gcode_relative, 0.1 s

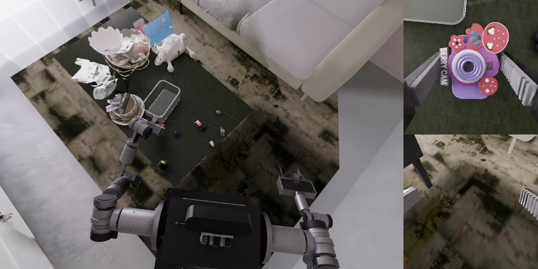R 320 -412 115, 79 -3 -61, -2 -100 2, 92. L 498 344 56, 33 -14 -93, -33 -94 3, 51. Camera 60 49 1223, 34 2 -94, 11 -99 2

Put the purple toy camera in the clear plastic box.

T2 G91 G1 X11.5 Y0.6 Z23.8 A-2.1 B-0.9 C4.2 S11.0
